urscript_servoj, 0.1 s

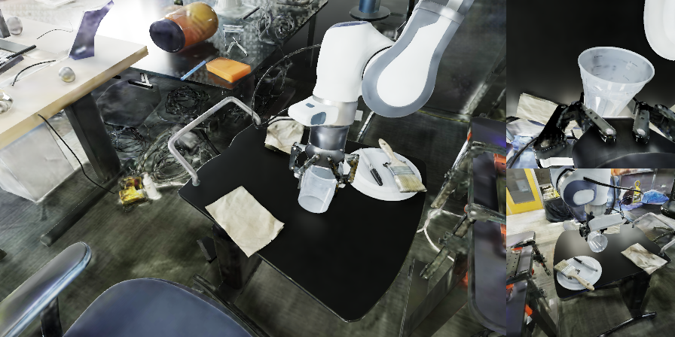R joints -29 41 31 -131 -14 164 -87, 493 105 40, -4 28 -96, -100 -10 2, 77. Camera 406 595 566, 33 -65 -69, -90 -44 -2
servoj([-0.5147, 0.7142, 0.5430, -2.2931, -0.2483, 2.8635, -1.5161])
rq_move(34)

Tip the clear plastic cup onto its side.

servoj([-0.5294, 0.7481, 0.5566, -2.2593, -0.2406, 2.8670, -1.5324])
rq_move(0)
